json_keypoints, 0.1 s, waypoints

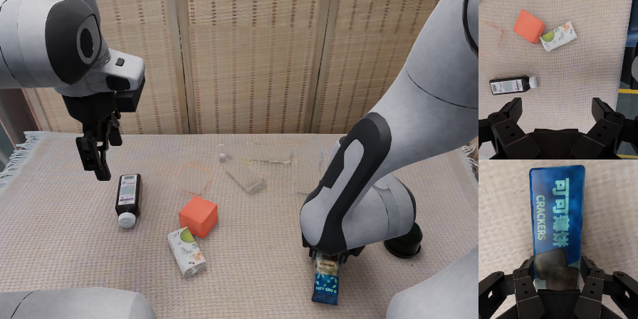R 299 -176 32, 0 0 -100, -26 -97 0, 54. L 330 255 313, 3 1 -100, -100 1 -3, 85. Camera -156 42 725, 75 -3 -66, -4 -100 0
{"right": {"points": [298.7, -176.5, 152.2, 308.0, -140.3, 32.4, 289.2, -211.6, 32.0]}, "left": {"points": [327.4, 253.6, 432.5, 278.0, 255.1, 311.2, 382.9, 254.4, 313.9]}}

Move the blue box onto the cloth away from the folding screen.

{"right": {"points": [297.9, -176.3, 155.9, 311.4, -125.2, 36.0, 284.1, -226.6, 35.7]}}
